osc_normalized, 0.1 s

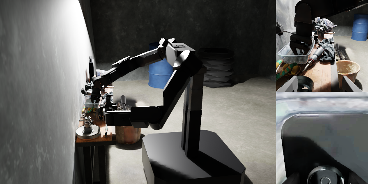R 654 -212 18, 18 0 -98, -2 -100 0, 49. L 568 41 116, 3 -100 6, -100 -3 0, 51. Base. Camera 621 1688 796, -14 -93 -34, -99 15 0

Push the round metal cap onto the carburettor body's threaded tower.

[0.000, 0.000, 0.000, 0.000, 0.000, 0.000, 0.56, 0.000, 0.000, 0.000, 0.000, 0.000, 0.000, -0.03, 0.000, 0.000, 0.000]
